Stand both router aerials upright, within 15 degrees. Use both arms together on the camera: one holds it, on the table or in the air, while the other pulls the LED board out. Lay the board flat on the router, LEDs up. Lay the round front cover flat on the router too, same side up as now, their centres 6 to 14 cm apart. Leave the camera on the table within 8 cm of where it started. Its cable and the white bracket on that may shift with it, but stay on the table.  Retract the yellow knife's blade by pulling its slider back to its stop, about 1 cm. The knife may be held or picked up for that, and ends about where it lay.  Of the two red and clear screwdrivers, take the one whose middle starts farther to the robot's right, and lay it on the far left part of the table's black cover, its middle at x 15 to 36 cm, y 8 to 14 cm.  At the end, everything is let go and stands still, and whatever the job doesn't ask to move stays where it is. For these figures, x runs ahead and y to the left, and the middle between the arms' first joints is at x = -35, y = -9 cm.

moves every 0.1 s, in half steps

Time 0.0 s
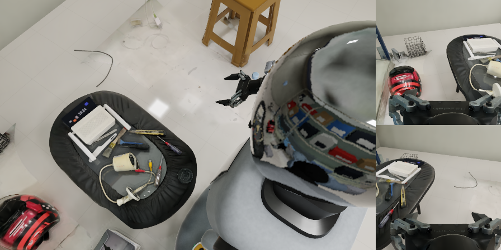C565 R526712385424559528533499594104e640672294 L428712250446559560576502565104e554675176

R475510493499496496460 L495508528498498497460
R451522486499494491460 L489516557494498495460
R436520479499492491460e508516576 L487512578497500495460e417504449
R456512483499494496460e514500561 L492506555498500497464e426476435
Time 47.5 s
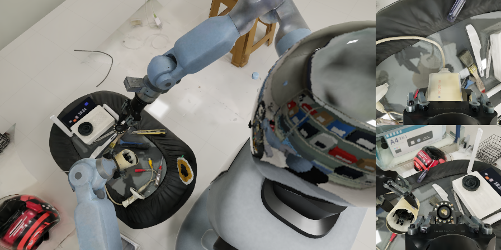C565 R435729355443578475463503593032e553627402 L437747329505590543458463583062e459690211

R445522547510508483490 L501500504494512522490
R446524548509508481490 L503502508495512521490
R446526548509508481490 L502504506496510518490
R444526552509510481490 L502504506496510518490e479484505
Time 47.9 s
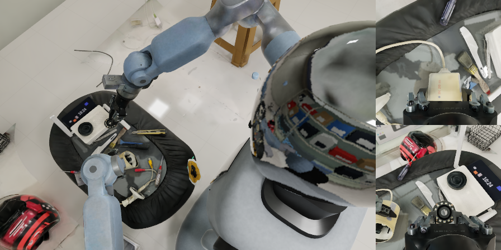C565 R424734364454587483468502595032e537627397 L437749329495592538470462587062e456688212

R464516536506506488490e439476473 L503498508497508512490e478482504
R466520534506506488490e433474465 L499502506496508515490
R460530544509508481490 L498508504497510520490
R454530545510508480490 L506512505496510518490
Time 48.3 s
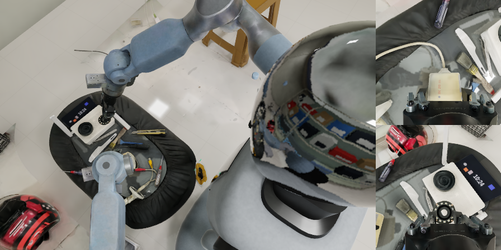C565 R416739370463592488472501596032e523624389 L436751329486593535479463590062e454686213

R473518534507506490490 L506504508497506510490
R483524524e467494474 L506500508501504504490e485486506
R488532518e467498474 L499500506501502504490e484484502
R487530517 L498504501
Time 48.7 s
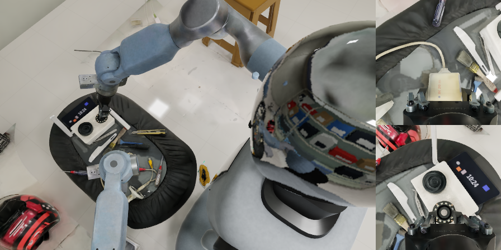C565 R412744374465593491474500596032e515625383 L437752329483593534483463591062e452684213

R489524515 L499502506500502503490
R493524510 L497502507
R493518507 L500500507501502502490
R495514506e483500483 L499498506e488490501
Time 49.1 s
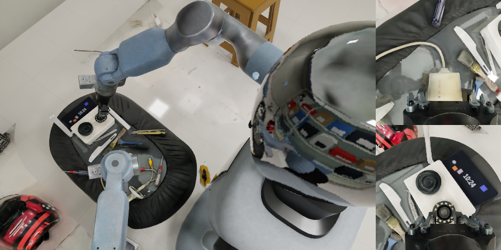C565 R410747376465593491474500597032e513628381 L437753329482593533484464592062e452684214

R495512503e483496483 L499498506501502504490e487488502
R495510506 L497500502
R493510507 L501500504
R496512505
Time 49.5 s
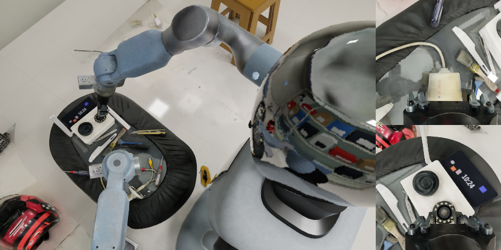C565 R409750377465593491474500597032e510628379 L437753329481592534485463592062e450683214

R498510501
R500504500500500500518 L500500503500500500525
R502502499499500498518 L500500503500500500525e488488501
R503502498499500498514e493494493 L501498502500500500519e488488501
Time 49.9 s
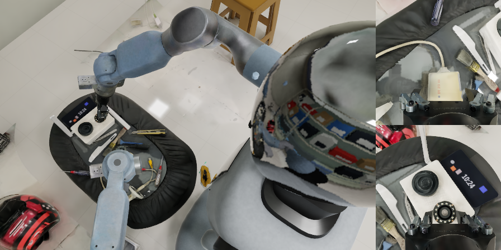C565 R408750377466593491474500597046e510629378 L437754329481592533485464592083e450682214

Re494494495 L498498501501502502506
hold
hold
hold
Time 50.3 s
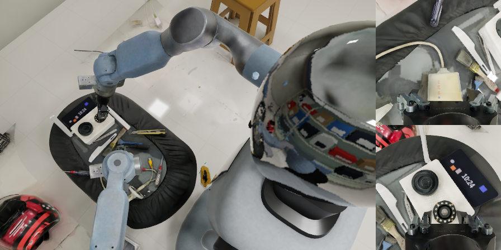C565 R408750377466593491474500597049e509629378 L437754330481592534486463592086e449682214

hold
hold
R500480500 L506466488498506504500
R500460500 L513434476497510510500
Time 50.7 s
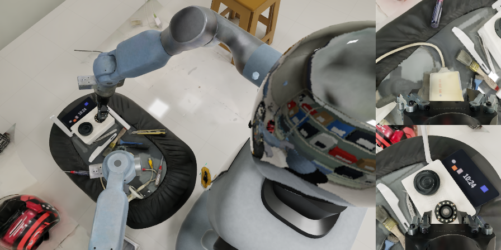C565 R409750376466594491474500597049e509628378 L437752328481592533487464593086e448680213

R508448511500502503532 L513422488498516514460
R522450516501502504532 L515430497496518515460
R539456524499502506522 L506448523495522521463
R547458521497502510506 L499464547495528523482
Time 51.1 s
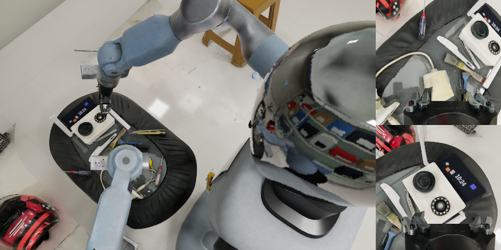C565 R414738381462592492476499597080e517618385 L439737329473590534507467594043e444675215

R536472516497502507500 L504482539495520513493e471476543
R535472512496502505500 L497484537495516513500e471470545
R543464519496502508500e549454527 L491478549494522522500
R535472524497504507500e536458516 L496484540494518516500
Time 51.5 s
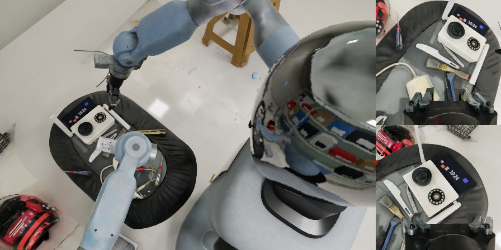C565 R421732385457590490478500598080e528611391 L439733338467588535524472593040e439671225

R537474520499502506500 L497492537494518516500
R545466522499502508500 L493496545492522520500e482474550
R536472526499502506500 L501498536495516513500e480470541
R536472516499502506500 L496506540494518516500
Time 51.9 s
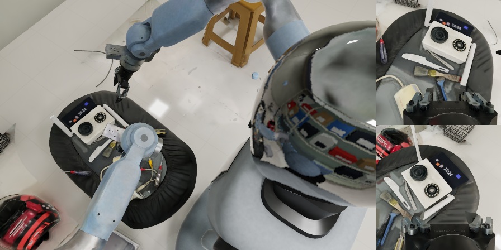C565 R429726389453588490479500598080e537605395 L438732346462585536539479590040e436668234

R545466522499502508500 L497516551494524522500
R536474523499502506500 L499514540496518515500
R532476517498502504500 L500528534495516513500
R534470517497502507500 L499536543493518517500e504494546
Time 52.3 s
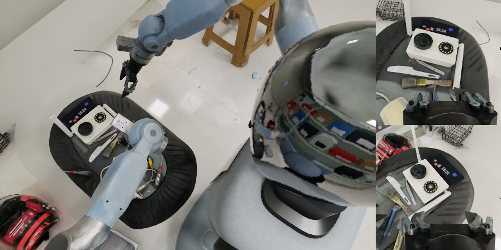C565 R435721392450586490480500598080e546602398 L438735354457581539551486585039e437667241

R536470526499504508500 L505540541493518515500e504494546
R529478513 L497532530495514513500
R523482511500500503500 L497528520495510511500
R517486510 L501522519496508508500
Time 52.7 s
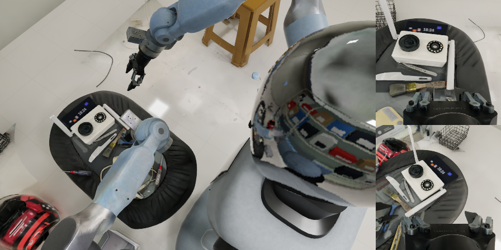C565 R441716397447584491482500598080e556600400 L439742360454579541561495579039e438667248

R514490510500502503500 L500518517497508507500
R512490506 L500514514499506506500
R510492507 L499512508498504504500
R507492507500500503500 L500510510498504504500
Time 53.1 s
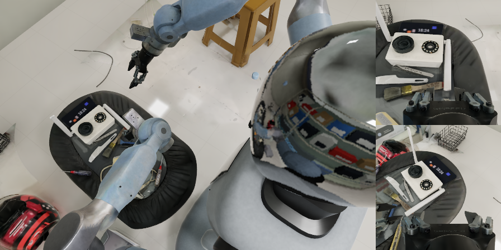C565 R443714398445583491483500598080e559599400 L439745363453578542565498576039e439667251

R510496507 L500510510498504504500
R510496507 L501510509498504504500
R508494504 L500508510498504504500
R505494504 L500506507
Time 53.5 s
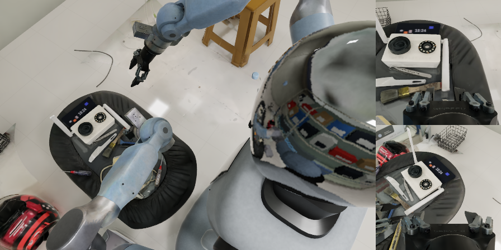C565 R445713399445583491483500598080e561599400 L439746365452577542566500575039e439667253

R504498502 L500502503
hold
R504502502
R504502502
hold
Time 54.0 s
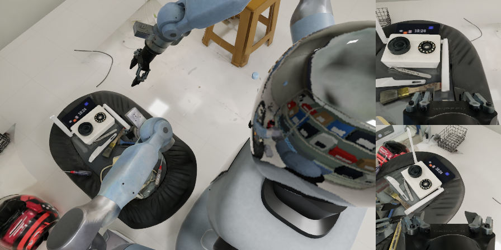C565 R445713399445583491483500599080e562599400 L439746365452577542567501575039e440668253

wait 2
L494522512
L486544522500502500500
L482548516
L480536510
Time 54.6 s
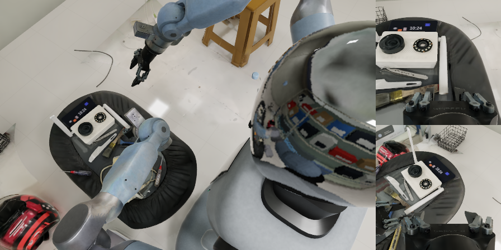C565 R445713399445583491483500599080e562599401 L436753369453577543568501574039e441669255

L489518505500500500475
L497506500500500500475e507512495
L500502497500500500483e505512494
L499502496500498500495
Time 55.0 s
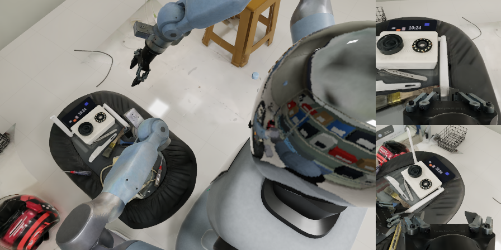C565 R445713399445583491483500599080e562599401 L436754370452577543568501573018e442671256

L499502496
L499502496
L499486498
L497472500500498500507
L493452507
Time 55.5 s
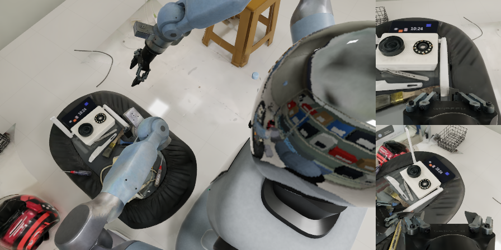C565 R445713399445583491483500599080e562599401 L436752369452577542567501574018e442670255

L491442511
L489446513
L489458513e495494496
L493476507500502500515e499502496
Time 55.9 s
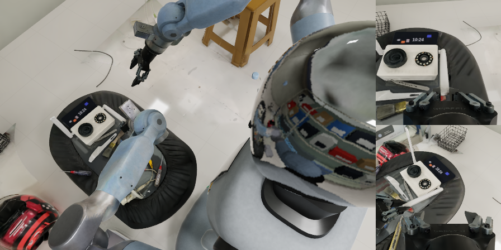C565 R445713399445583491483500599080e562599401 L434743371452577542567501574020e440667255

L496490505500500500515
L498498501500500500511
hold
hold
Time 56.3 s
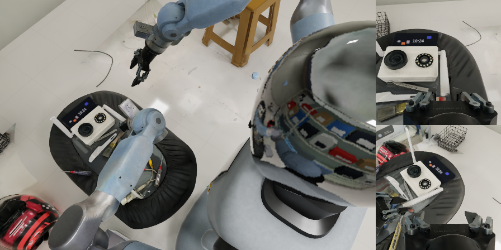C565 R445713399445583491483500599080e562599401 L434742371452577542567501574032e440668255

hold
L507514495505500504500
L512530489509500509500
L517544486507500510500
L513540491509500509500
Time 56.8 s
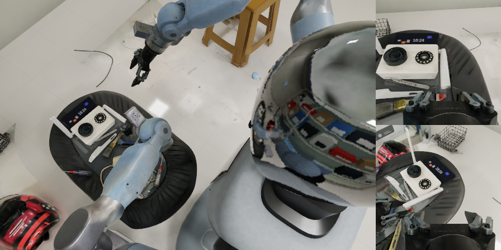C565 R445713399445583491483500599080e562599401 L435747370447571547567501574032e442671253

L503524498507500507478
L495514503506500508478
L489494508503500505485
L495488506
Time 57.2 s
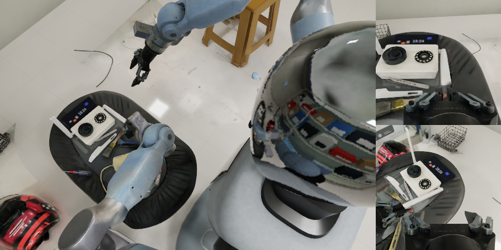C565 R445713399445583491483500599080e562599401 L434749370445567549567501574011e443673253

L488460514e496496498
L481440518e493492497
L471422528
L461416535
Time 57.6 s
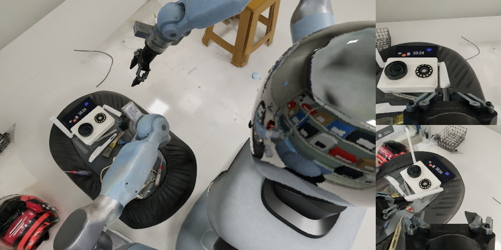C565 R445713399445583491483500599080e562599401 L430737374445568549567501574010e441670254

L446416548
L439422556
L440442553e499482530
L443458551e507490530
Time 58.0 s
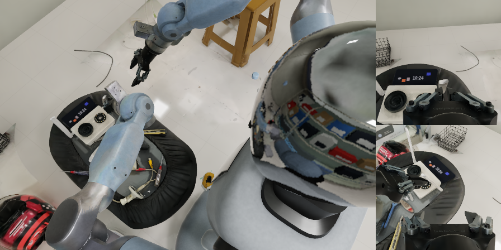C565 R445713399445583491483500599080e562599401 L419724385445567550568501574010e440664260

L460478534
L459482532
L456488539
L462490532
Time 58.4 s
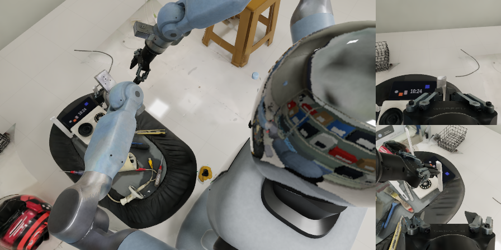C565 R445713399445583491483500599080e562599401 L411721392445567550568501574010e441662265

L470494519
L499484496
L521468478
L531448458500502500540
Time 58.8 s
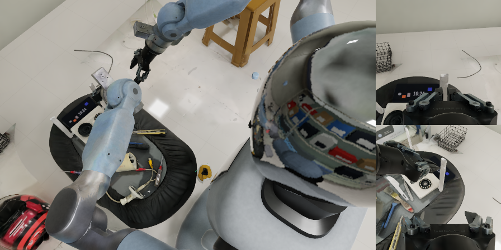C565 R445713399445583491483500599080e562599401 L412717389444568549567501574016e439660263

L529436445502502499540
L525426438503502500539
L528424436503502500520
L519452464503502500509e489500468
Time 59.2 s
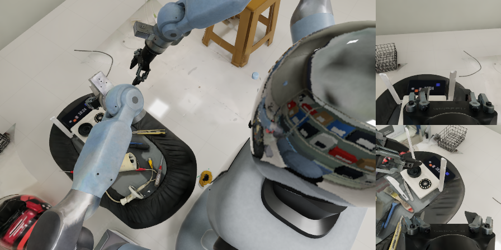C565 R445713399445583491483500599080e562599401 L416704377445567549567501574059e435659253

L510480493
L504500499
hold
hold
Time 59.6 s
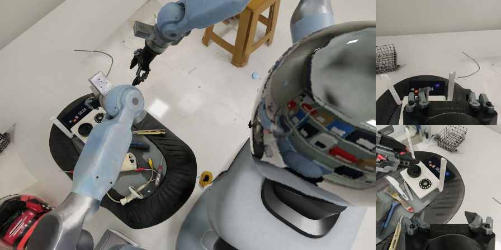C565 R445713399445583491483500599080e562599401 L416703377445567550567500574060e434659252

hold
hold
hold
hold
